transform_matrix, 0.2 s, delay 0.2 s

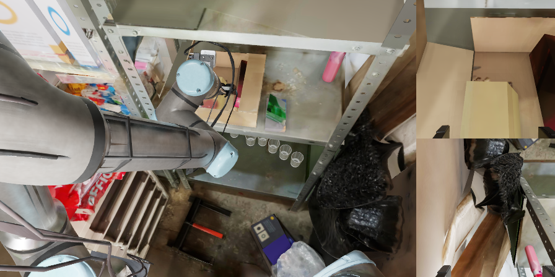R 375 -373 421, 47 0 -88, 1 100 0, 88. L 607 163 53, 55 5 -83, 3 -100 -3, 86. Camera 66 -5 744, 46 19 -87, 21 -97 -10
right matrix: -0.881 0.013 0.473 0.375 0.012 1.000 -0.005 -0.373 -0.473 0.001 -0.881 0.421; gripper: 0.088
left matrix: 0.833 0.034 0.553 0.607 0.009 -0.999 0.047 0.163 0.554 -0.034 -0.832 0.053; gripper: 0.086

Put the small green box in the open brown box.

left matrix: 0.809 0.092 0.581 0.576 0.004 -0.989 0.150 0.060 0.588 -0.119 -0.800 0.120
